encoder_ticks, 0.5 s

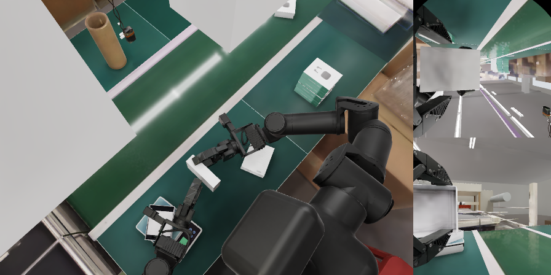R joints -5 -62 38 -108 -125 30 26, 355 -65 178, 35 94 -1, 0 -1 -100, 93. L joints -51 55 -106 -120 131 -9 -27, 306 -60 178, 34 -94 1, -1 1 100, 108. Camera 166 59 1075, 24 -25 -94, -72 -69 0
1992,1346,2484,823,624,2386,2347,93,1466,2675,847,677,3543,1944,1745,108

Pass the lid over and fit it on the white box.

1992,1346,2484,823,624,2386,2347,90,1488,2632,883,699,3546,1942,1774,103
